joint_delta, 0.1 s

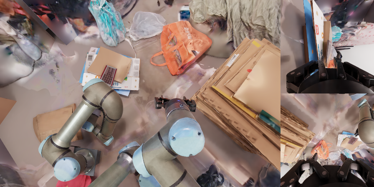R joints 46 -127 110 -96 -70 -41, 381 -277 632, 49 0 -87, -2 100 -1, 87. L joints 56 -11 136 -291 -68 95, 507 163 171, 95 -18 -23, 19 -22 96, 40. Camera 241 -193 1255, 23 8 -97, 10 -99 -6

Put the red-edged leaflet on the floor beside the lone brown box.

L519477460568487506486
